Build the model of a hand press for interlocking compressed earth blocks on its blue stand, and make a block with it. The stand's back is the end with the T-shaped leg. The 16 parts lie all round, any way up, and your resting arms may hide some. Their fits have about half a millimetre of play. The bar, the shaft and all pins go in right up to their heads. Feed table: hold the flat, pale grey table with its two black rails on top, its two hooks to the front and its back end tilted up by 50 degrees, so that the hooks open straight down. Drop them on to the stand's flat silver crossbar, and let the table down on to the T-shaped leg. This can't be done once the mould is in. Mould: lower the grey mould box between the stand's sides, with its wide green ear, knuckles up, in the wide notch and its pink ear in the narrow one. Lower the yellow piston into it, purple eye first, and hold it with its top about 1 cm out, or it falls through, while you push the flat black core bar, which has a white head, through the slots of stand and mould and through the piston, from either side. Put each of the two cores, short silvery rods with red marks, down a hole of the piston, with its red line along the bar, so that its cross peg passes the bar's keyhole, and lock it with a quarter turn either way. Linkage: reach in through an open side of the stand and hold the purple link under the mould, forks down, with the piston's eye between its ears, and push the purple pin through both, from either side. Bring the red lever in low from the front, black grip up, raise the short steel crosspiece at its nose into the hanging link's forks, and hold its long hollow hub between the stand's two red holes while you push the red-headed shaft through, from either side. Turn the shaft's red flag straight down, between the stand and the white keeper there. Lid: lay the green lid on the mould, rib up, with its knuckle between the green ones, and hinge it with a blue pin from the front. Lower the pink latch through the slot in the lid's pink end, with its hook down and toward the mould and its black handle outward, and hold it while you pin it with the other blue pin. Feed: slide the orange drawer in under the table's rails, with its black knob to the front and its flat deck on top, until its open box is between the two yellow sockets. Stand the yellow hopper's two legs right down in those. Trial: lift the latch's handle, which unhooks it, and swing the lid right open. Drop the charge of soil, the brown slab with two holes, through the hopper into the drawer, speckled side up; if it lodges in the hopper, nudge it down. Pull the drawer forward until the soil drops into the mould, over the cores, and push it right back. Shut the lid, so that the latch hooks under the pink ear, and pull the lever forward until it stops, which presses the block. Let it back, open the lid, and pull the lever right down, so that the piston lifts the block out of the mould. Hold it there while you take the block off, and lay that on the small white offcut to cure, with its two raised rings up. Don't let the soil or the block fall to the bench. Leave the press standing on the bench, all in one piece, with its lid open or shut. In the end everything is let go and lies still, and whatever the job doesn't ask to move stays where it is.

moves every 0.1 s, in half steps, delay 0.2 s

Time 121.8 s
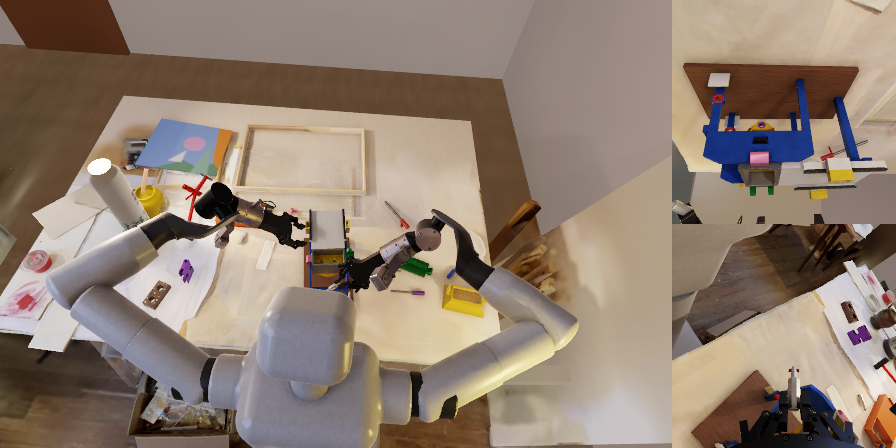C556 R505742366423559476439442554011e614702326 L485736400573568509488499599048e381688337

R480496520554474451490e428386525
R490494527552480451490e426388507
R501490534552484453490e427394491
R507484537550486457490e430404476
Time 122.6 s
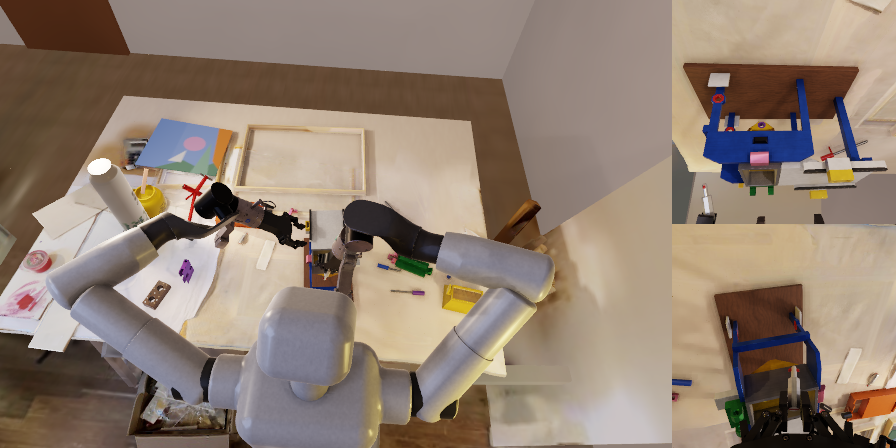C556 R501739376480596518402479500011e586664331 L485736400573568509488499599048e381688337

R513476527526498478490e459462470
R510480521519498484490e470474477
R505488512511498491490e485486485
R503494506e493494495
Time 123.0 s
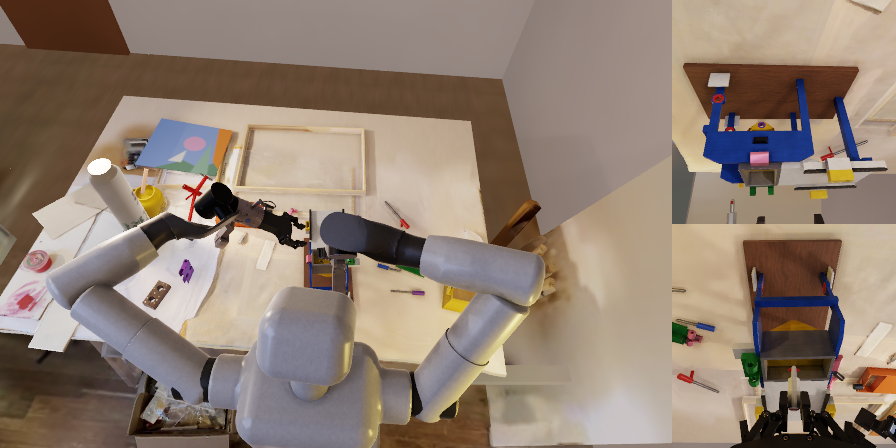C556 R504734382496593537400497495011e577654325 L485736400573568509488499599048e381688337

hold
hold
hold
hold
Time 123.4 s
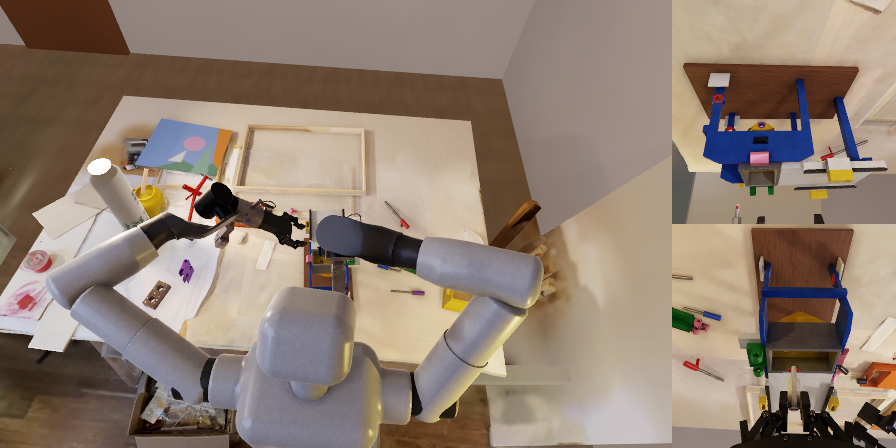C556 R505733383498592540400500495011e575653324 L485736400573568509488499599048e381688337

R502510518498500498490e493504515
R507530550495500494490e477512538
R507540558495502492490e474516547
R505528532496502496490e485512530
R501510506
hold
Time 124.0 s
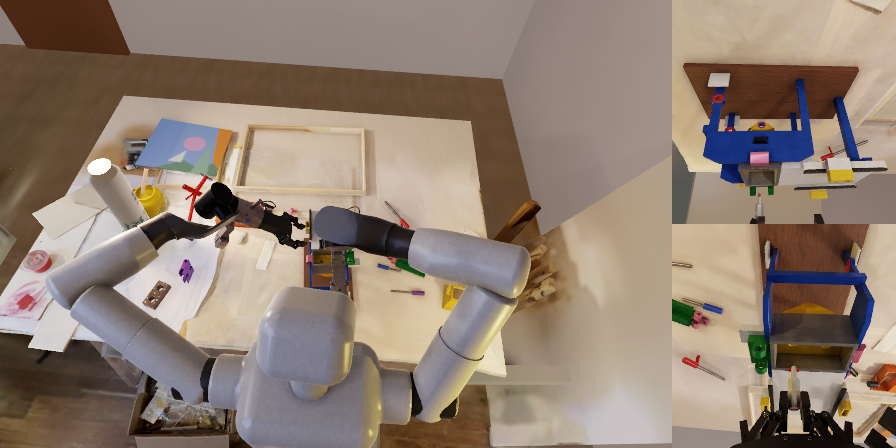C556 R506737391501592539400504495011e572654329 L485736400573568509488499599048e381688337

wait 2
R500506500
R500510500
R500518500502500500490
R500522498
R500520496
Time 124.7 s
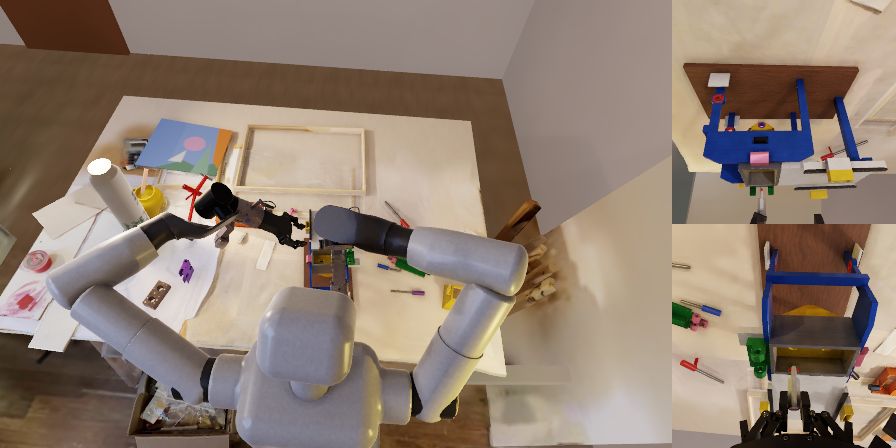C556 R506739392501592539400504495011e572655330 L485736400573568509488499599048e381688337

R500516498
R500516500500500502490
R500518500
R502514498
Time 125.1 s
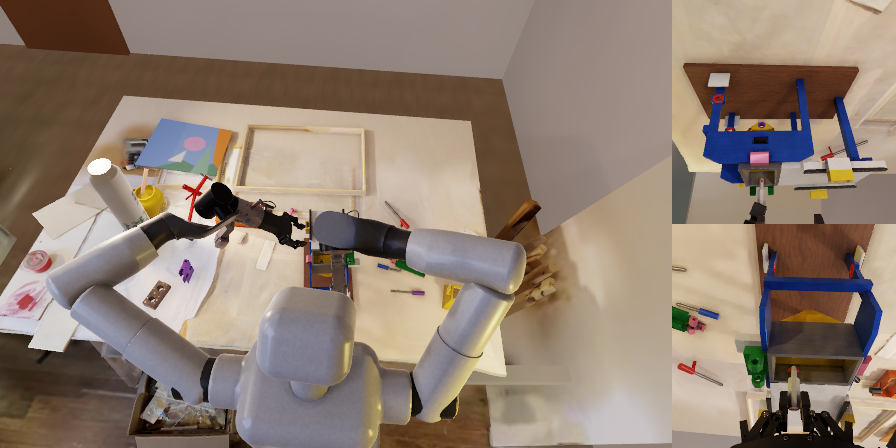C556 R506742392501592539400503495011e572655331 L485736400573568509488499599048e381688337

R502512498
R500514500
R500510500
R500506500
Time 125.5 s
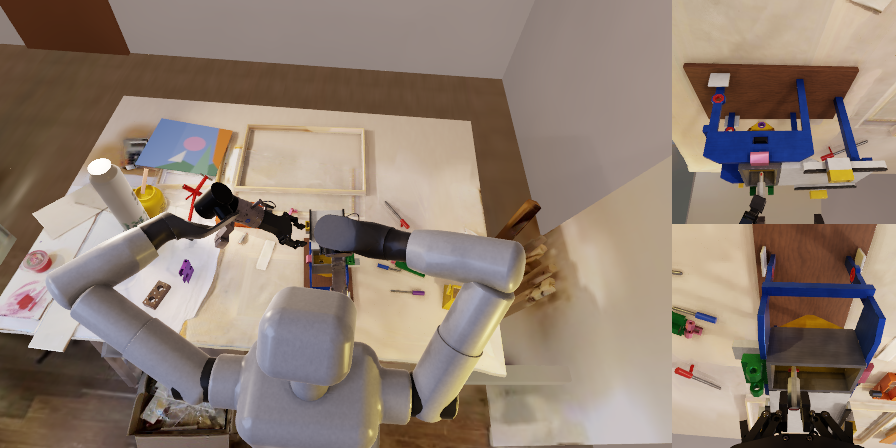C556 R506745391500592539400503495011e572656332 L485736400573568509488499599048e381688337

hold
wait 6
R500502498
R500504498
R500508498
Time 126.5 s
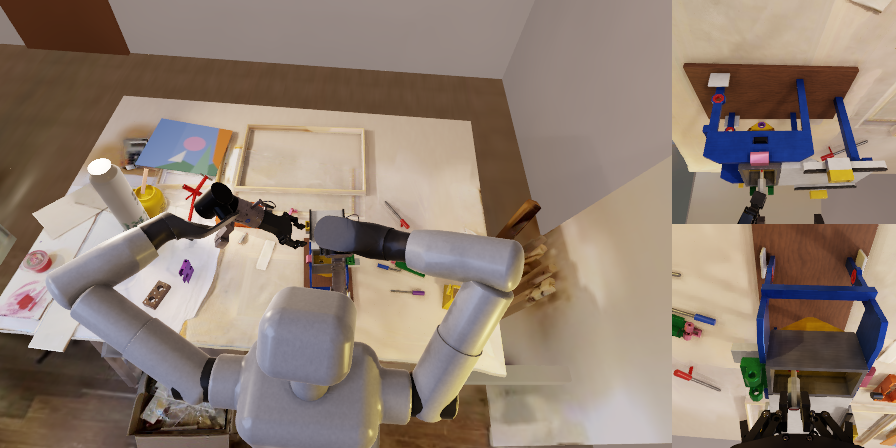C556 R506746392500592539400503495011e572656332 L485736400573568509488499599048e381688337

R500512500
R500516500
R502512498
R502512498
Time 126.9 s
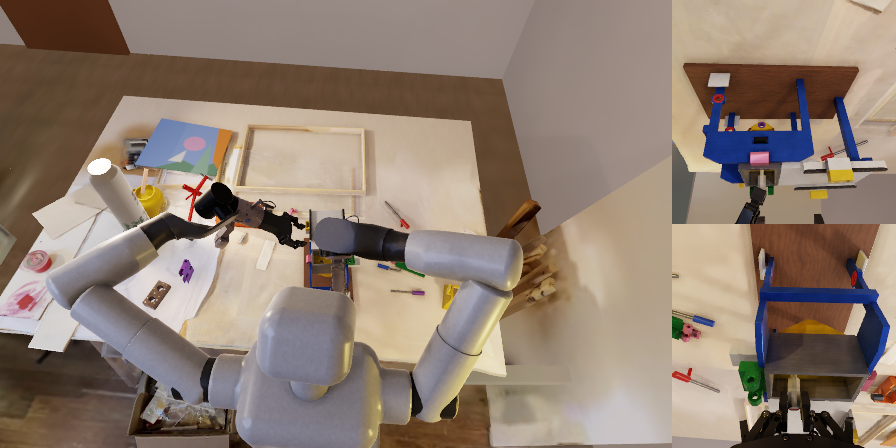C556 R506747392500592539400503495011e572657333 L485736400573568509488499599048e381688337

R500512500
R500512500
R500512498
R500514498
